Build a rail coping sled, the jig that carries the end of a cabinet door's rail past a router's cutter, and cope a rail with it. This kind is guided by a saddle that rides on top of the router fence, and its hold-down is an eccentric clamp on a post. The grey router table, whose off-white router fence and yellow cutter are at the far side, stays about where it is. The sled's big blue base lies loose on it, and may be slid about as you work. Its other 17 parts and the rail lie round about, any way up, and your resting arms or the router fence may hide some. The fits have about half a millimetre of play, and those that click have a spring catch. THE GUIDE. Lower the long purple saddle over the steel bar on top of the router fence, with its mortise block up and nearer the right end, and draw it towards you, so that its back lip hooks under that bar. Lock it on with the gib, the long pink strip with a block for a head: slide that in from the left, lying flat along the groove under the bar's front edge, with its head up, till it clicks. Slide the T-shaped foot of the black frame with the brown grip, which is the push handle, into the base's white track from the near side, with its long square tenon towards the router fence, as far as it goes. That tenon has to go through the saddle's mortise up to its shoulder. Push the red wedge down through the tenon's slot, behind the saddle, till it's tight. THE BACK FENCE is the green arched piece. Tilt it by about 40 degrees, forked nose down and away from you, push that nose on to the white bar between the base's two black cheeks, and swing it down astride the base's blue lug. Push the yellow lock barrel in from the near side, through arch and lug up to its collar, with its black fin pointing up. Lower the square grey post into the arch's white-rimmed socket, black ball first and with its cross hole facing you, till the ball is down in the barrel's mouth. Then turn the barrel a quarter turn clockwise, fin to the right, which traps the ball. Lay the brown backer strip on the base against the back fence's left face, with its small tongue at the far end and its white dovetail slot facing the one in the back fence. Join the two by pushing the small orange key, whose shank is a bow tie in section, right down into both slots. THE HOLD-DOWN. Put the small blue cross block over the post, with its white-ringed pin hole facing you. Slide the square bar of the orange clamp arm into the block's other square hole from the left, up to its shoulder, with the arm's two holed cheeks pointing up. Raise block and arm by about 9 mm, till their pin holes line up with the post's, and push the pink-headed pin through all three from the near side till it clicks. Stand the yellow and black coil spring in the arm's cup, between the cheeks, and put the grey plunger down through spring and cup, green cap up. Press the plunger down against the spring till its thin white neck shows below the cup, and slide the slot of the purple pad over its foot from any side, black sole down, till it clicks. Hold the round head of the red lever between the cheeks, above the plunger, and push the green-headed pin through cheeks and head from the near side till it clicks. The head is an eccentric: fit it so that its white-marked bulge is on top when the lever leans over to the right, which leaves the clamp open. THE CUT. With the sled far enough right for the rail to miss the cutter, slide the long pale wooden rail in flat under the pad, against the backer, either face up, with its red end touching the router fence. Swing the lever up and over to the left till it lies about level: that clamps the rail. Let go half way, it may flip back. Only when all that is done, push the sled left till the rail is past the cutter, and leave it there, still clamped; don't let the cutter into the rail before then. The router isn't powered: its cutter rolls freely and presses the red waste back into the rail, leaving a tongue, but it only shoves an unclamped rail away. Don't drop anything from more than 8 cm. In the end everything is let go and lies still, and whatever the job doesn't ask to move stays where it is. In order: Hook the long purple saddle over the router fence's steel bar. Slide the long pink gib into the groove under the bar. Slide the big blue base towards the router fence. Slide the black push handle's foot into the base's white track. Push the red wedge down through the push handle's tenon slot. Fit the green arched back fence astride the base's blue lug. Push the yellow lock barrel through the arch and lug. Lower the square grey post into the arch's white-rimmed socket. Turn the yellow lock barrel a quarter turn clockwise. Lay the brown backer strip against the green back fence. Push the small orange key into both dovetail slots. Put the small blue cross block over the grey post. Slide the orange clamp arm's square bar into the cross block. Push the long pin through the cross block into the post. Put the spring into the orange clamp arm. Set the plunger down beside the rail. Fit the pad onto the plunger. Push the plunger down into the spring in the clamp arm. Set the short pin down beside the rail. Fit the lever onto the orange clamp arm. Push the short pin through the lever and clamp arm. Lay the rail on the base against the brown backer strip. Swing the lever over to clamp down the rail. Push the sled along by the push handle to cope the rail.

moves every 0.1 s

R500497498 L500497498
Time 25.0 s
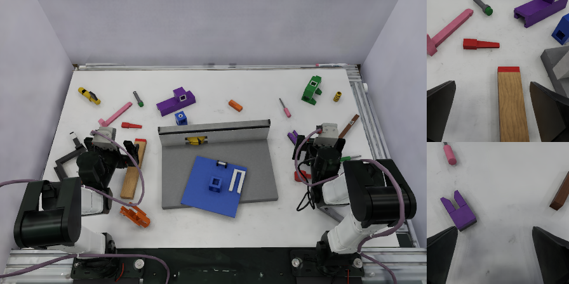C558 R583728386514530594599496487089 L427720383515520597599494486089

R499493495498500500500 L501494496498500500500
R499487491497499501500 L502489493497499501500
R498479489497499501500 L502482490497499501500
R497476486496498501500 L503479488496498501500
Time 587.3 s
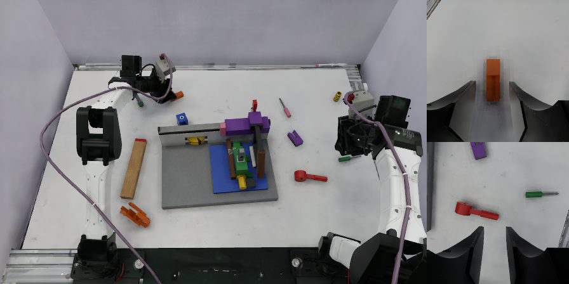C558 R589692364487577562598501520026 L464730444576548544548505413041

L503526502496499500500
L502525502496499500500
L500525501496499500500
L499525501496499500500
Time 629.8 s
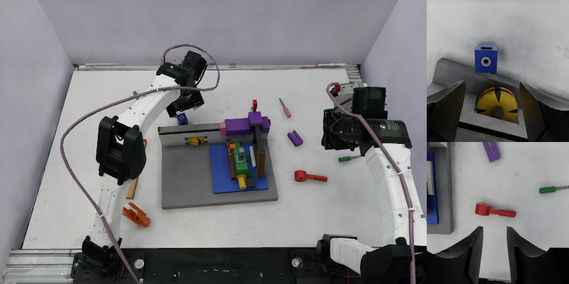C558 R579687364492579561599502512028 L475715411483587546591496542065

R513514500500492501500 L494513497499498505500
R514514500501493501500 L494513497499498506500
R510513501501493501500 L494511496499498506500
R509513501501493501500 L494510496499498505500
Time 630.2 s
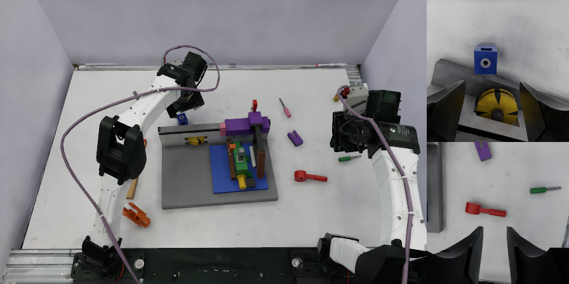C558 R585687363492578562599500514028 L475716411483587546591496542065

R506513502500494502500 L494509496499498505500
R503514502500494502500 L494509496499498505500
R503515502499494502500 L494508496499498505500
R504514502499495502500 L494508496499498505500
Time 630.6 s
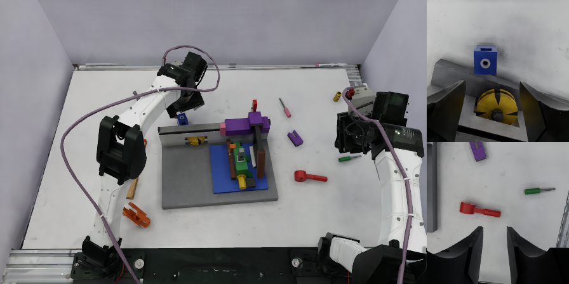C558 R587687362491577564599499515028 L475716411483587546591496542065

R503514502499495502500 L494508496499498505500
R503514502499495503500 L494508496499498505500
R503514502500495503500 L494508496499498505500
R502514502499496503500 L495508496499498505500
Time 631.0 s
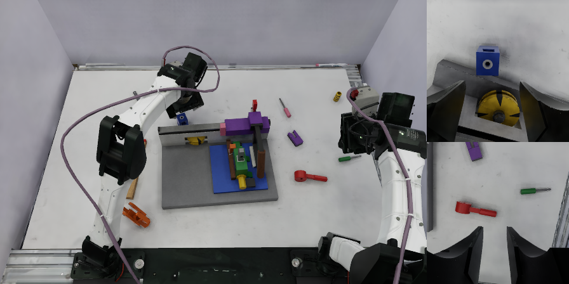C558 R590686362492576564599498515028 L474717411481587546590498543065

R499514502499496503500 L496506497499498504500
R497514503499496503500 L498504498
R496514503499496503500 L499502498
R497514503499496503500 L500500497
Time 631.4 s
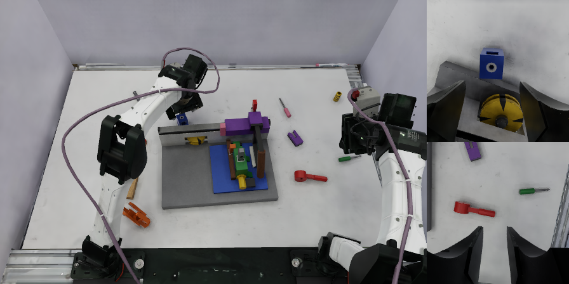C558 R590686362492576565599497516028 L473718411478587545590500544065

R497514503498496503500 L500500497
R497514503498496503500 L499500498
R497514503498496503500 L499500498
R497514503498496504500 L499500498
R497514503498497504500 L499500497
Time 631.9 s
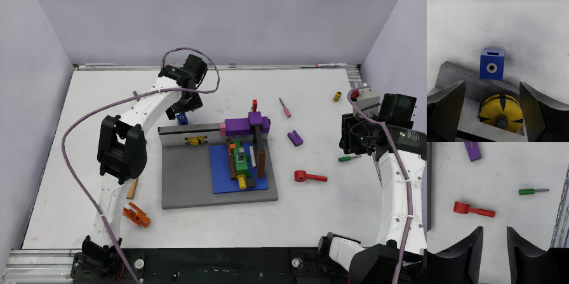C558 R590686362491576565599497516028 L473718411478586545589500545065

R497514503498497504500 L499500497
R497514503498497503500 L499500497
R497514503498497503500 L499500498
R497514503498497503500 L499500498
R497515503498497503500 L499500498
R497514503498497504500 L499500498
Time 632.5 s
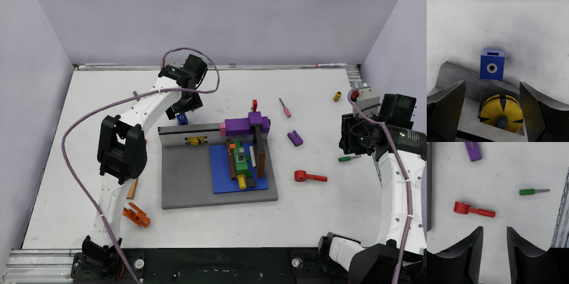C558 R590687362491576565599498517028 L473718411478586545589500545065

R497513503498497503500 L500500497
R498510503498497503500 L500500498
R498510503498497503500
R498511503498498503500
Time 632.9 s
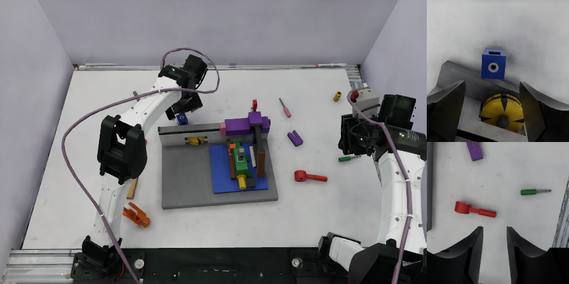C558 R590687362490576565598498517028 L472718411477587545589500545065

R498511503498498503500
R498511503498498502500
R498511503498498502500
R498511503498498502500
R498511503498498502500
R498511503498498502500
R498510503498498502500
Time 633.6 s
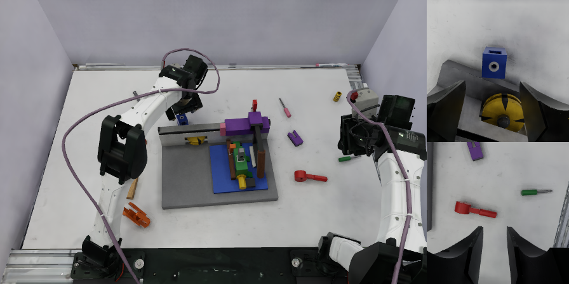C558 R589689362489576564598499518028 L472719410477587544589501545065

R499507502498498502500
R499503501
hold
hold
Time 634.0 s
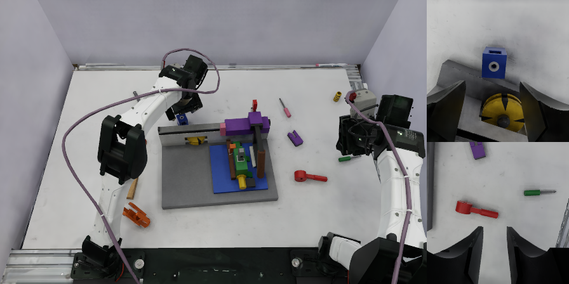C558 R589690363488577563598500519028 L472719410477587544589501545065

hold
L500496502501503500500
L500494502501505500500
L500493503501506500500
L500492503501507500500
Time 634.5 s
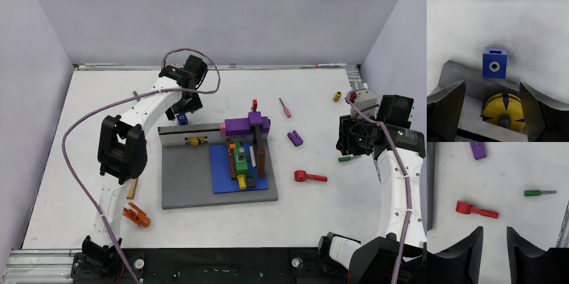C558 R589690363487577563598500519028 L472719410477587544590502543065

L500495504501506500500
L501498505501505499500
L502500506502504498500
L503501506502503498500
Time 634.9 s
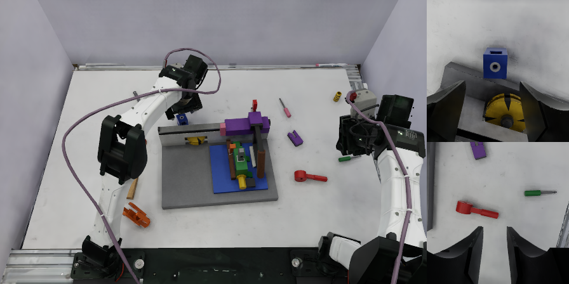C558 R589690363487577563598500519028 L472719410477586545591503540065

L503503505501503498500
L502506504501503498500
L501506503500503498500
L501506503
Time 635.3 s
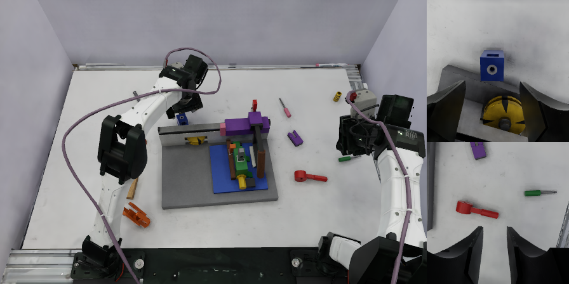C558 R589690363487577563598500519028 L473719411478586546592502540065

L501505501
L500505501
L500505501
L500505501
L500505501
L500505500
L500505500
L500505500
L500505500
L500505500
L500504501
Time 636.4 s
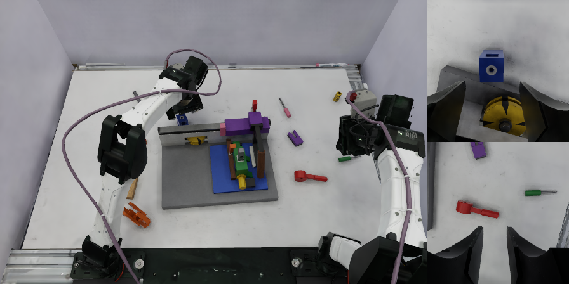C558 R589690363487577563598501519028 L473720411479586546592502538065

hold
L499498502
L499498502
L499498501
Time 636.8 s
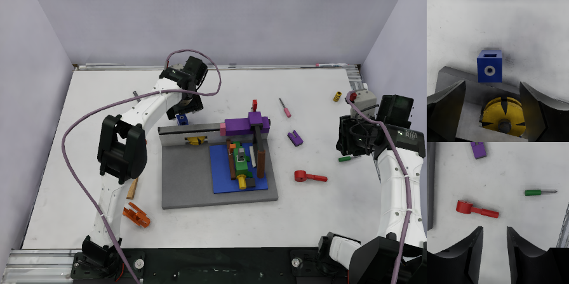C558 R589690363487577563598501519028 L473721411480587546593502537065

L498498501
L498498501
L498498501
L498498501
L498498501
L498498501
L498498501
L498498501
L496505503501499500489
L495512505501499500489
L494517507500499500491
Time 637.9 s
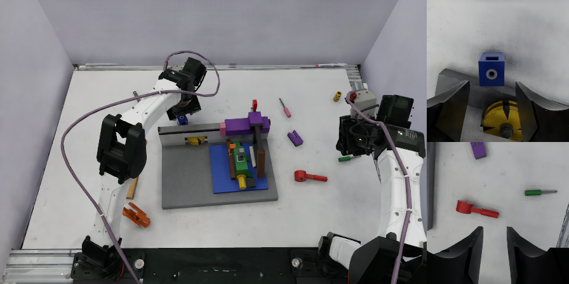C558 R589690363487577563598501519028 L472723412480587545592502538055

L495517508
L498513508
L499517506
L500518504
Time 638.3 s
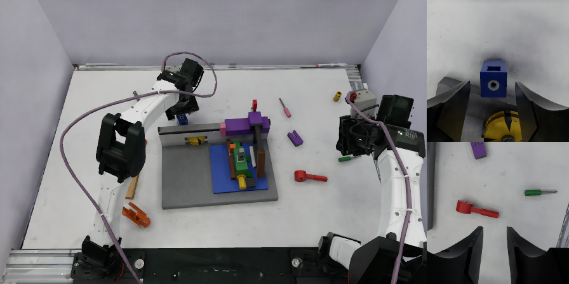C558 R589690363487577563598501519028 L471725414480586546592501539055

L500518504
L499515502
L499513503
L500513502
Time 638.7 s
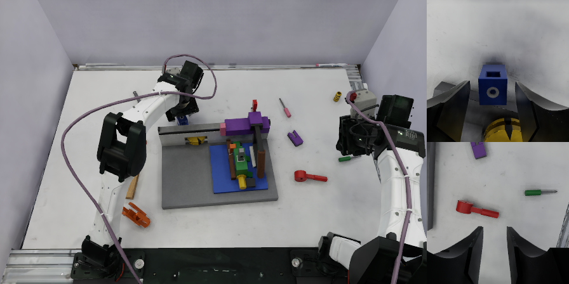C558 R589690363487577563598501519028 L470728415480586546592501539055

L500513503
L500514502
L499514501
L499512501
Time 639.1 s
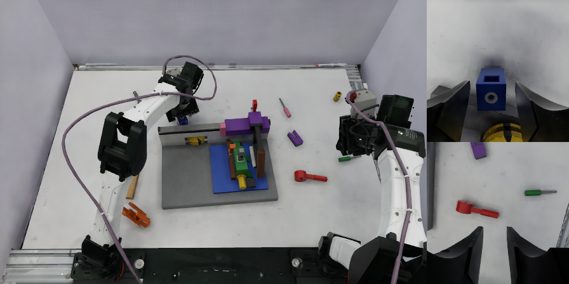C558 R589690363487577563598501519028 L471730415480586547592501538055

L499510500
L500508500
L500508500
L500507500
L500507500
L500507499
L500507499
L500507500
L500507499
L500507499
L500507499
L500507499
L500507499
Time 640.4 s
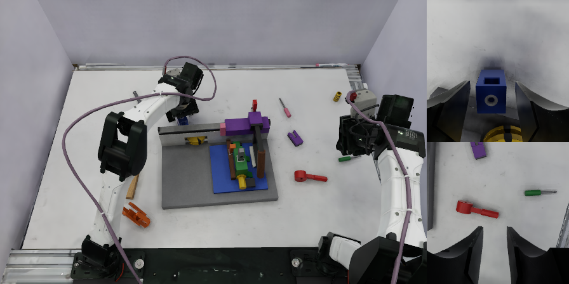C558 R589690363487577563598501519028 L470730415480586547592501538055

L500507499
L500505499
L500503500
hold
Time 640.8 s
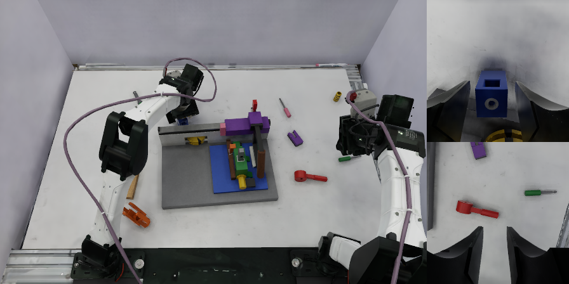C558 R589690363487577563598501519028 L470732415480587545592501538055

hold
L500499500501500500460
L500499500500500500460
L500499500500500500460
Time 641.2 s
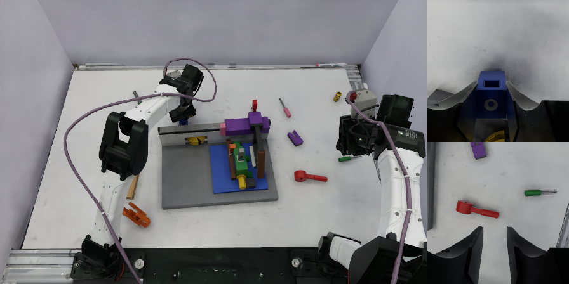C558 R589690363487577563598501519028 L470732415480587546592501538032

L500498500500500500470
L500498500500500500470
L500498500500500500469
hold
L500498500
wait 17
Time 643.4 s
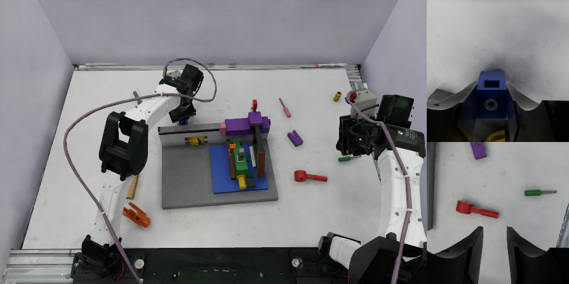C558 R589690363487577563598501519028 L470732415480587545592502538032

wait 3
L501499501
L501499502
L501499501
L500489501
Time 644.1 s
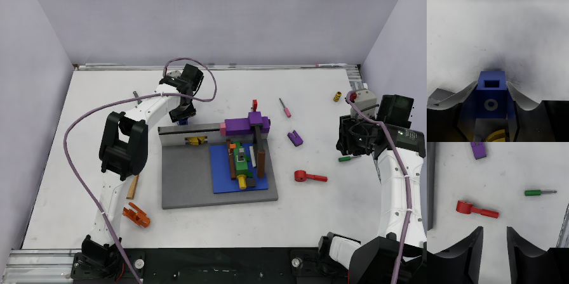C558 R589690363487577563598501519028 L470732415480587545592502538032

L500479501
L500465499
L501457497501501500490
L501449486499505500490
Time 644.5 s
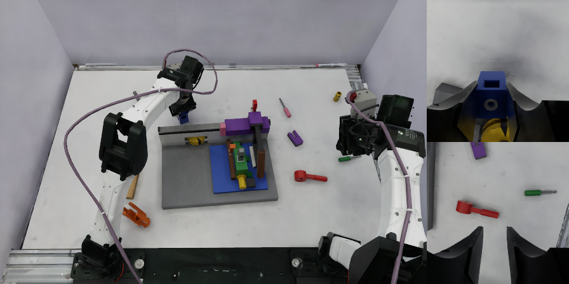C558 R589690363487577563598501519028 L471724416480586547592500538032

L501441476498508501490
L503430468498512500490
L507417463500514499490
L506430471502511499490
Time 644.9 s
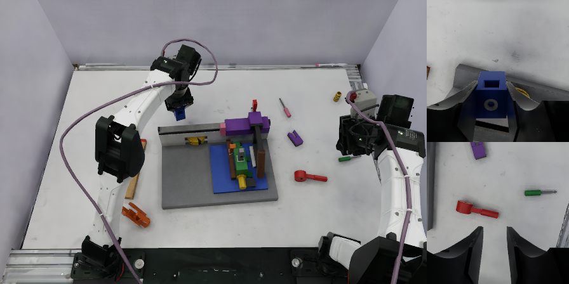C558 R589690363487577563598501519028 L470709411483588545595502531032

L509433465502514499490
L510440458500517500490
L510451451498520500490
L511454449500522500490
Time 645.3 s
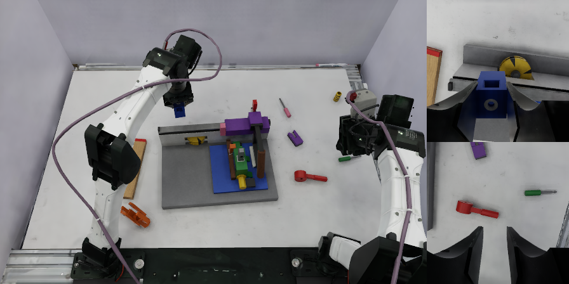C558 R589690363487577563598501519028 L473694401490588547599502517032

L510461454501520499490
L509480454501520499490
L511497458501520499490
L511517460501520500490
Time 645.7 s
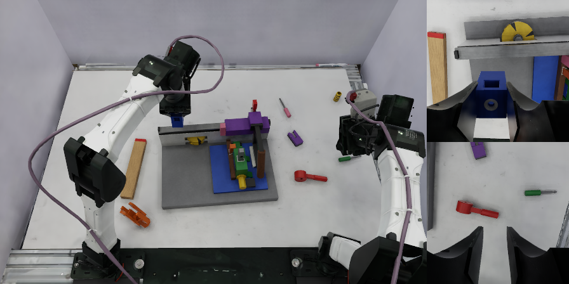C558 R589690363487577563598501519028 L473689386497589545600503499032

L516520468503519498490
L518523477506517496490
L519524482507516495490
L518527485508514494490
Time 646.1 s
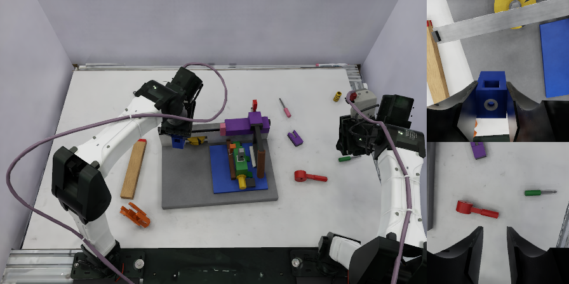C558 R589690363487577563598501519028 L475700376503590543599505483032

L518528487508513494490
L517528490508512494490
L517527492508511494490
L516516497508508494490
